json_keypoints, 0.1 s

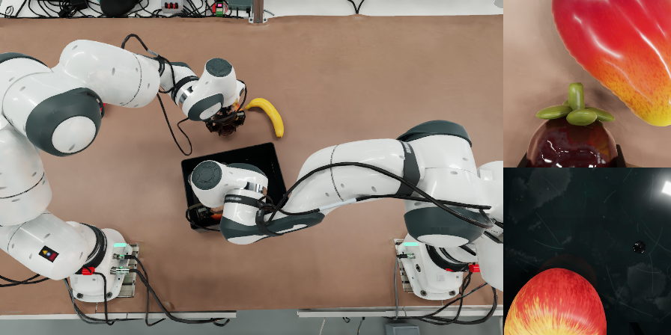R 118 137 52, 0 -2 -100, 37 -93 2, 90. L 425 133 28, -1 1 -100, 27 -96 -1, 57. Camera -95 51 1028, 35 -1 -94, -1 -100 1
{"right": {"points": [118.5, 139.5, 172.2, 98.4, 188.2, 51.2, 138.5, 86.2, 53.2]}, "left": {"points": [425.7, 131.7, 148.4, 435.1, 95.9, 27.9, 414.7, 170.0, 28.8]}}

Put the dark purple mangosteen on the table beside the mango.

{"right": {"points": [121.9, 147.4, 152.7, 108.6, 179.2, 32.6, 134.0, 114.6, 32.8]}, "left": {"points": [426.9, 130.1, 145.7, 440.2, 85.1, 25.6, 414.5, 175.8, 25.7]}}
